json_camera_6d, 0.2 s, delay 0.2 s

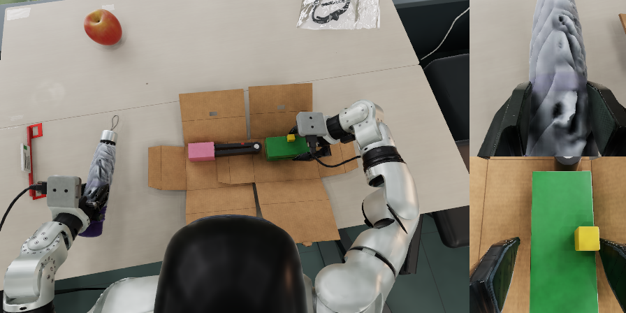R 144 -26 673, -63 31 71, -8 -94 34, 62. L -295 65 600, 5 -53 85, 100 6 -2, 40. Camera 671, 0 -31 -95
{"right": {"position": [0.144, -0.026, 0.673], "rotation": [-0.774, -0.154, -0.614, -0.080, -0.938, 0.337], "gripper": 0.062}, "left": {"position": [-0.295, 0.065, 0.600], "rotation": [0.036, -0.848, -0.529, 0.998, 0.055, -0.020], "gripper": 0.040}}

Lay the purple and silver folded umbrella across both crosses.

{"right": {"position": [0.167, -0.043, 0.634], "rotation": [-0.746, -0.160, -0.647, -0.022, -0.964, 0.264], "gripper": 0.062}, "left": {"position": [-0.231, 0.043, 0.592], "rotation": [0.131, -0.835, -0.535, 0.977, 0.200, -0.073], "gripper": 0.028}}
